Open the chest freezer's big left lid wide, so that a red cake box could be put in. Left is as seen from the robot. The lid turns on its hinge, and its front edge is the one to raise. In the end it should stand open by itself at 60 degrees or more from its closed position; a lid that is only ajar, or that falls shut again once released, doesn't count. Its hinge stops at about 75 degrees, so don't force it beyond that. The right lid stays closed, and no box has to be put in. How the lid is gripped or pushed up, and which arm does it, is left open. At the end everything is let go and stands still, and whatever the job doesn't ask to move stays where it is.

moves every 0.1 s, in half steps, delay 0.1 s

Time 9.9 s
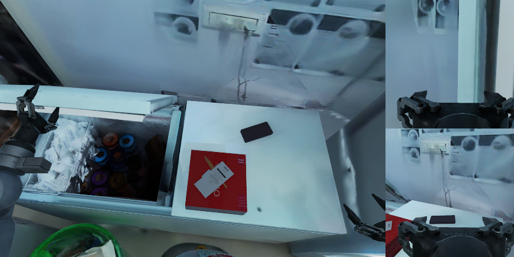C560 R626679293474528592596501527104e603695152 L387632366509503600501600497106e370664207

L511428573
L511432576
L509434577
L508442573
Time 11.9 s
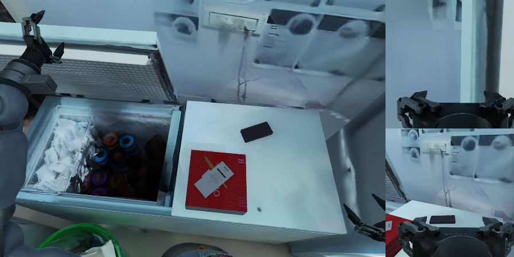C560 R626679293474528592596501527104e603695152 L392607406510502600501600498106e371661259

L499492501
L499494499
L499494499
L499494499
L499494499
L500496500
L500496500
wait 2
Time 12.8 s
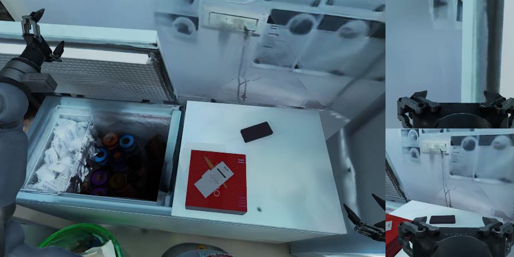C560 R626679293474528592596501527104e603695152 L392606406510501600501600499106e371661259

hold
L497482479
L496466456
L493444429
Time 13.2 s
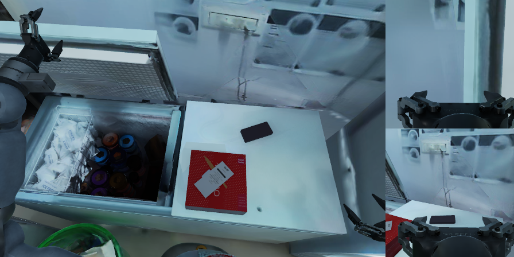C560 R626679293474528592596501527104e603695152 L391602402509501600501600499105e370660258

L494436417
L494426409
L493428410
L498458446
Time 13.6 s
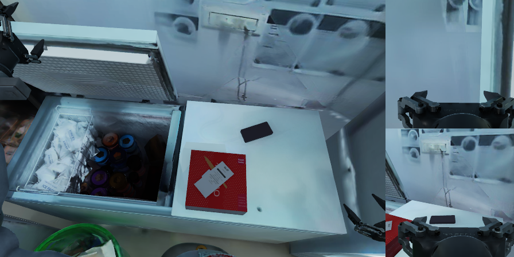C560 R626679293474528592596501527104e603695152 L389589385510501600501600499105e369660255

L498488483
L501512501
L501510501
L500510503
L500510503
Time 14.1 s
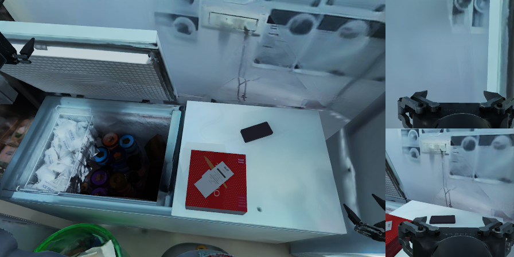C560 R626679293474528592596501527104e603695152 L389586382510500600501600500105e369659254

L499508501
L500504500
hold
hold
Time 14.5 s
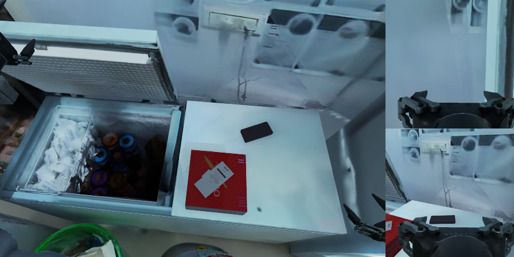C560 R626679293474528592596501527104e603695152 L389587382509501600501600499105e369659254

hold
hold
hold
hold
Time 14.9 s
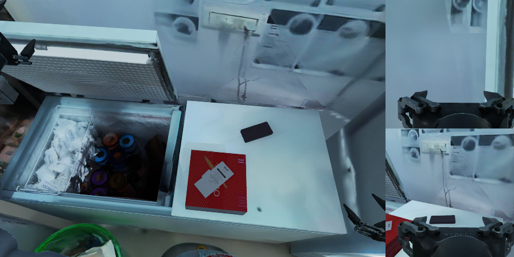C560 R626679293474528592596501527104e603695152 L389587382509501600501600499105e369659254

hold
hold
hold
hold
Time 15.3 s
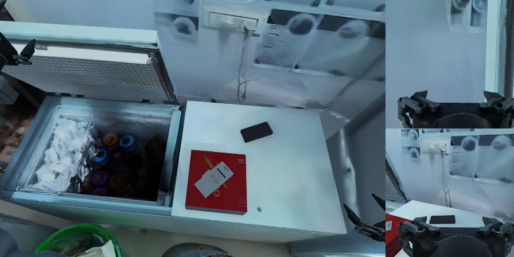C560 R626679293474528592596501527104e603695152 L389587382509501600501600499105e369659254

hold
hold
hold
hold
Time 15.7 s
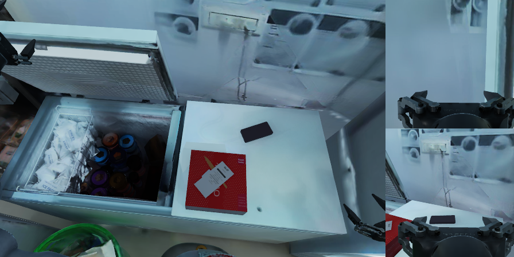C560 R626679293474528592596501527104e603695152 L389587382509501600501600499105e369659254

done
